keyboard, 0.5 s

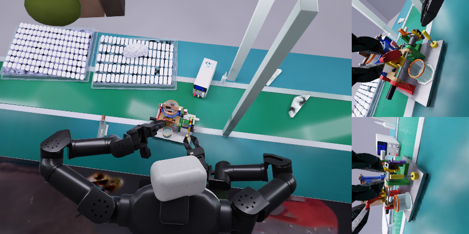R 68 1248 322, -26 53 81, -96 -3 -28, 20. L -75 1201 403, 50 66 56, -86 47 21, 19. Camera 1389, 0 94 34, 100 0 0

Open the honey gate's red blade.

L> d20 r11 s6 i2 j9 x1
